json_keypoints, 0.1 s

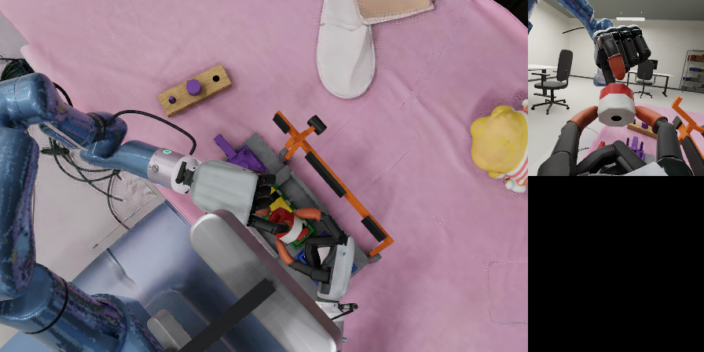R 315 33 210, -25 96 9, 97 24 9, 44, tips 29 98 121, 23 134 140, 4 69 73, -14 77 68, -33 79 67. L 309 61 236, 43 -65 -63, 11 -65 75, 53, tips -17 86 127, -3 132 151, 7 71 81, 25 77 72, 45 80 77. Camera 223 -9 1374, 10 11 -99, 74 -67 0
{"right": {"points": [345.2, -82.7, 199.6, 284.0, 25.2, 207.1, 345.7, 40.8, 213.1], "thumb": [28.6, 98.4, 120.9], "index": [22.6, 134.5, 140.2], "middle": [3.6, 69.1, 73.4], "ring": [-13.6, 77.3, 67.6], "little": [-32.5, 79.4, 67.3]}, "left": {"points": [257.7, 139.0, 311.3, 313.1, 37.3, 263.3, 304.8, 84.5, 208.6], "thumb": [-16.6, 86.1, 127.4], "index": [-3.1, 131.8, 151.3], "middle": [7.0, 71.3, 80.7], "ring": [24.7, 76.8, 71.6], "little": [45.0, 79.6, 77.0]}}

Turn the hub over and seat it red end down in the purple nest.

{"right": {"points": [346.0, -82.7, 204.1, 303.0, 29.5, 196.2, 321.8, 35.2, 199.9], "thumb": [28.7, 98.3, 121.1], "ring": [-13.6, 77.3, 67.5]}, "left": {"points": [248.7, 154.3, 324.4, 304.7, 50.2, 279.0, 295.1, 102.7, 218.5], "thumb": [-16.7, 86.8, 126.7], "index": [-3.1, 131.1, 151.2], "little": [45.1, 79.6, 77.2]}}
